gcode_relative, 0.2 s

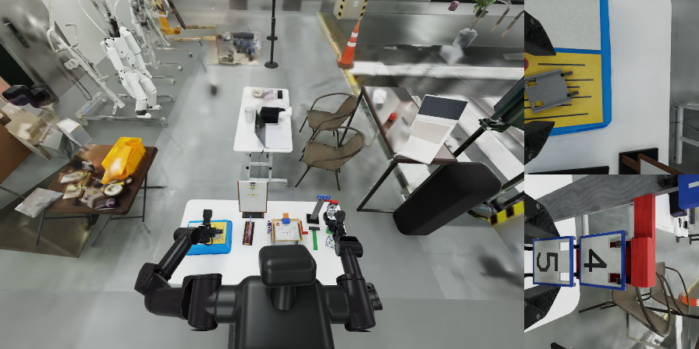R 575 -404 173, 85 -8 -53, -9 -100 1, 56. L 452 357 156, 44 0 -90, 0 -100 1, 77. Camera -81 67 1420, 62 -1 -79, 1 -100 2

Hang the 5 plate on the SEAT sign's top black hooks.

T1 G91 G1 X-2.2 Y1.0 Z-0.1 A0.0 B0.0 C0.0 S42.5
T2 G91 G1 X0.0 Y0.0 Z0.0 A0.0 B0.0 C0.0 S78.1
